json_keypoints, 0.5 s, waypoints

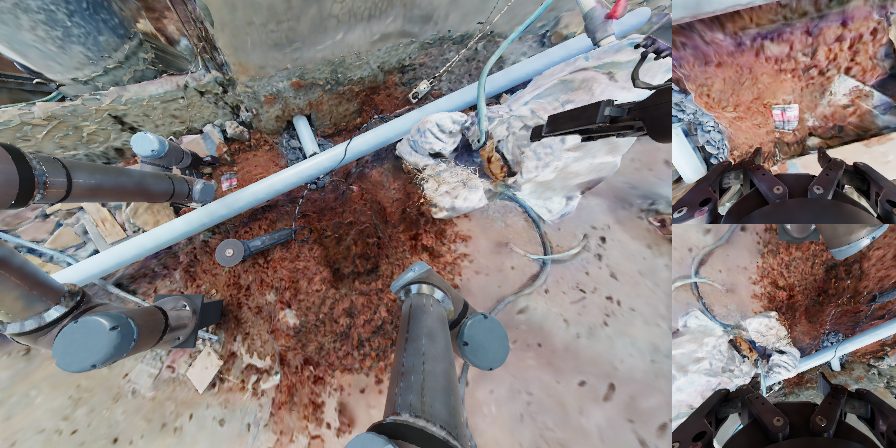R 374 -491 756, 46 2 -89, 1 100 2, 88. L 615 471 283, 37 11 -92, -24 97 1, 88. Camera 136 -104 1029, 27 0 -96, 0 -100 0
{"right": {"points": [318.7, -492.6, 862.6, 373.6, -544.5, 754.9, 374.6, -436.9, 757.4]}, "left": {"points": [570.6, 458.1, 394.1, 601.9, 523.1, 284.2, 628.2, 418.8, 282.7]}}

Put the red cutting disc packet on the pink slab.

{"left": {"points": [660.2, 465.2, 255.6, 660.4, 532.0, 142.3, 686.8, 428.2, 132.2]}}
